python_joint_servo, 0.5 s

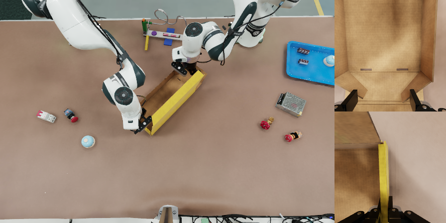R joints 30 40 4 -96 -3 135 -11, 559 -144 34, -1 1 -100, 73 -69 -1, 10. L joints -29 14 -25 -138 16 151 -24, 288 126 59, 1 0 -100, -68 -73 0, 85. Camera 875 20 1044, -35 -1 -94, 0 100 -1
right.servo_j([0.516, 0.696, 0.075, -1.671, -0.054, 2.359, -0.187])
right.gripper.move(0.010)
left.servo_j([-0.507, 0.252, -0.435, -2.417, 0.272, 2.640, -0.411])
left.gripper.move(0.085)

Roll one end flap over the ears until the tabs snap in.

right.servo_j([0.521, 0.681, 0.073, -1.693, -0.056, 2.370, -0.164])
right.gripper.move(0.000)
left.servo_j([-0.464, 0.033, -0.507, -2.396, 0.069, 2.427, -0.260])
